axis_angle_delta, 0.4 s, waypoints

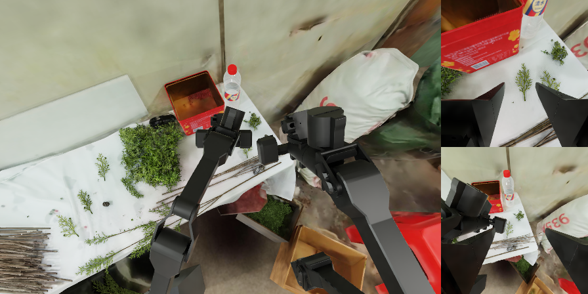R 354 -235 276, 74 -3 -67, -3 -100 1, 86. L 488 -113 80, 53 -16 -83, -29 -96 0, 53. Camera 149 -3 769, 40 -11 -91, -28 -96 0

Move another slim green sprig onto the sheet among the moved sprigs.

right position: 0.0 0.0 0.0; rotation: -0.07 -0.94 0.33 0.1
left position: -0.4 -1.0 -0.1; rotation: -0.60 -0.65 -0.47 0.2; gripper: 5.3
